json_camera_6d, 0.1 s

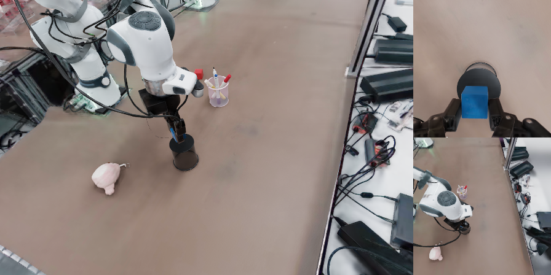R -96 -13 843, 10 65 75, 51 62 -60, 35. Camera 751, -11 -66 -74
{"arm": {"position": [-0.096, -0.013, 0.843], "rotation": [0.852, -0.445, 0.275, 0.515, 0.615, -0.597], "gripper": 0.035}}

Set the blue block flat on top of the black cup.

{"arm": {"position": [-0.091, -0.003, 0.853], "rotation": [0.854, -0.444, 0.272, 0.509, 0.605, -0.613], "gripper": 0.000}}
